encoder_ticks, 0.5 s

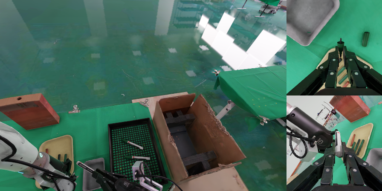R joints 19 -64 -37 59 -17 -51 -15, 336 57 209, 58 81 -8, 48 -42 -77, 13. L joints -100 64 105 -74 96 65 -4, 366 205 95, -1 -2 -100, -71 71 0, 9. Camera 221 -57 778, 63 -18 -75, -19 -98 7
2267,1316,1623,2714,1854,1464,1881,13,913,2771,3241,1203,3144,2786,2004,9

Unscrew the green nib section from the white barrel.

2286,1326,1577,2631,1913,1404,2033,0,1016,2784,3275,1241,3231,2692,2011,0
